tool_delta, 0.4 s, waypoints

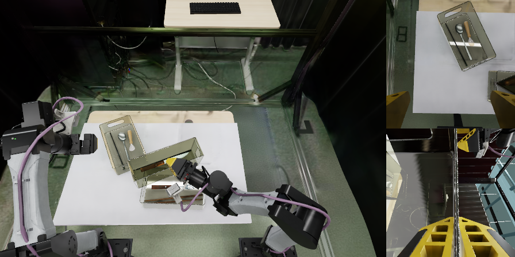R -63 696 344, -86 -17 48, 10 -98 -18, 3. L -367 640 375, -1 88 48, 100 -2 5, 94. Camera 959, 2 82 57, 100 -3 0

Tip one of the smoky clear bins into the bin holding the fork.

R514499485490499485497 L500500500
